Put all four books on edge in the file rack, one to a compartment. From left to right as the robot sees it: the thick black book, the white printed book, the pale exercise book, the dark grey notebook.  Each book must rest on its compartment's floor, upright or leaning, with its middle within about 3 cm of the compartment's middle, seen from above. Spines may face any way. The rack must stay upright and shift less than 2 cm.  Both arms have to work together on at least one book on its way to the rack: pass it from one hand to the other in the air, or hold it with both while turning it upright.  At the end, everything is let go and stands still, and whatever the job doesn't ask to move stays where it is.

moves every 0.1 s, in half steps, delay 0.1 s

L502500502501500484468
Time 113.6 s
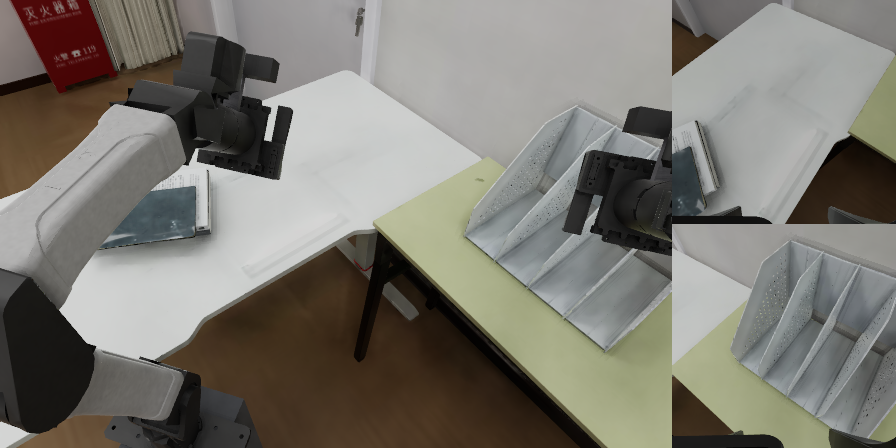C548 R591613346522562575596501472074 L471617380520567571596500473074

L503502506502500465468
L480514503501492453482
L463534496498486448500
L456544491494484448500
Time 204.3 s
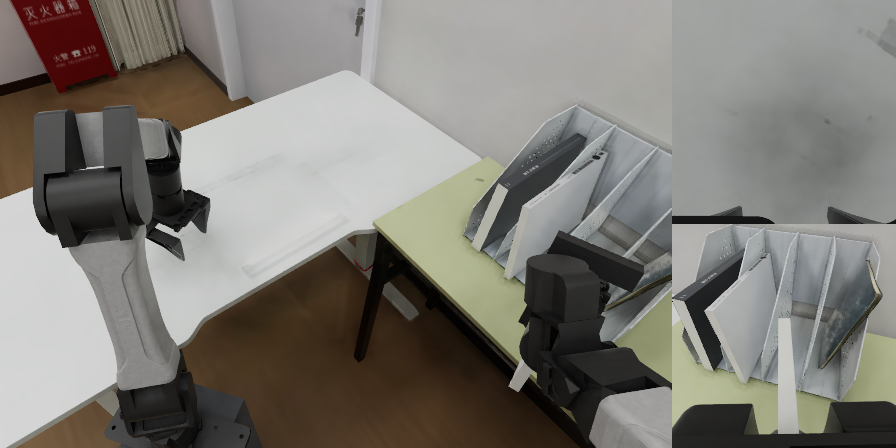C548 R583641331555542572581495441013 L430674384484599506534500594073

R502460514521502503490
R502464514521502503490
R502472514516502501490
R500480512512502500490
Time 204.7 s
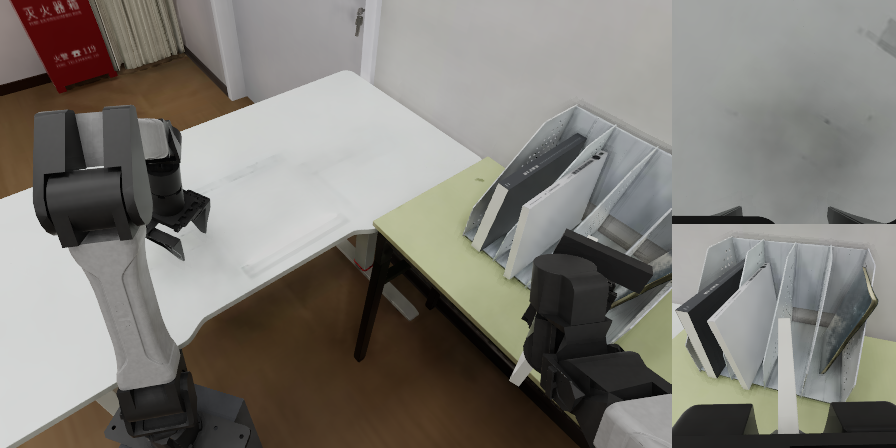C548 R583638332555538574580499440013 L430674384484599506534500594073

R499490508506502501490
R501496504
hold
hold
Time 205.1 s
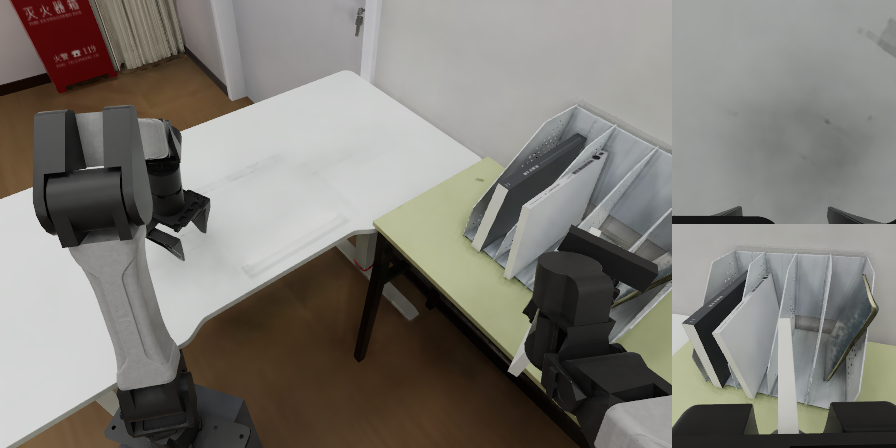C548 R583636333555535575580502440013 L430674384484599506534500594073

hold
R512504526501504504490
R523506553501508508490
R538510573500512510490
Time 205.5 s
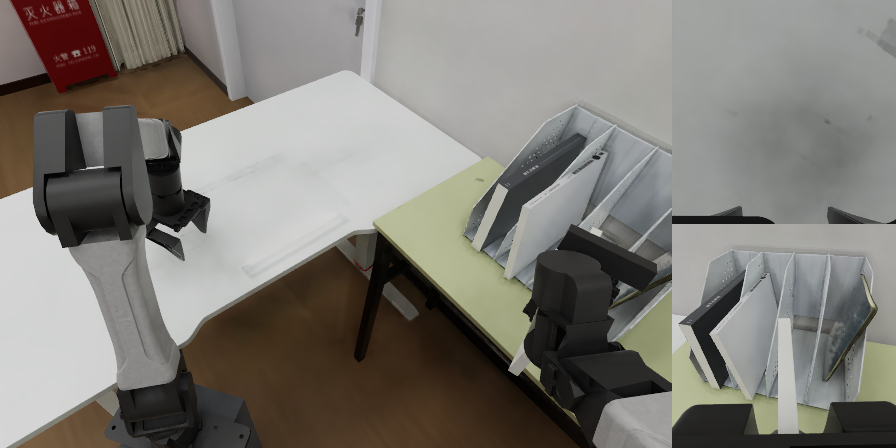C548 R585637334557536573579501438013 L430674384484599506534500594073

R538500585502512510490
R527484579510508511490
R529480580514506510490
R535484579516506512490
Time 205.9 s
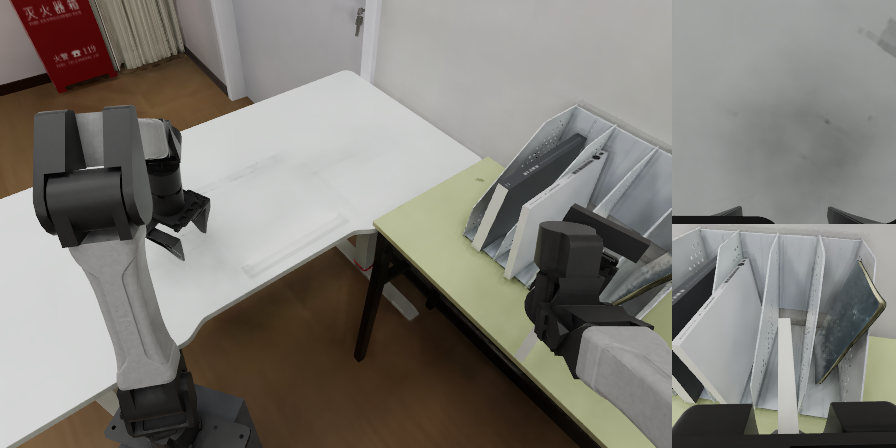C548 R592642343563542565573498431013 L430674384484599506534500594073

R533488570512504510490
R537494569512504510490
R538496573512502510490
R533494566511502508490
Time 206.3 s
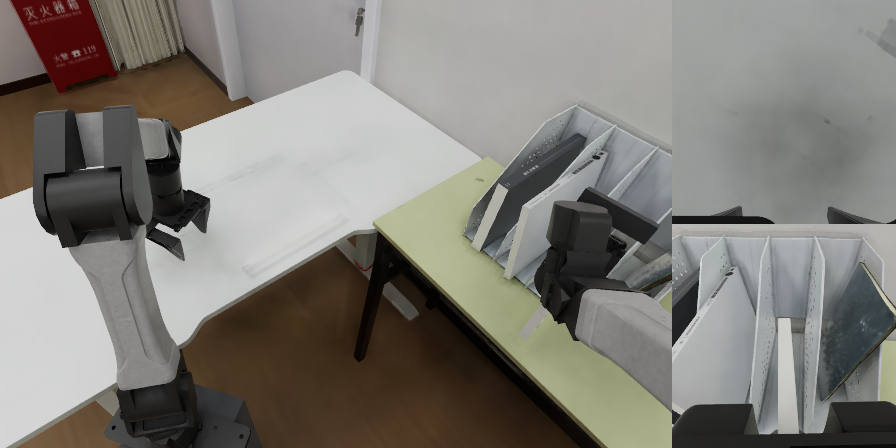C548 R599644352566543562568501427013 L430674384484599506534500594073

R537494569514502510490
R542494570514500510490
R537492565514500510490
R543492566515500508490
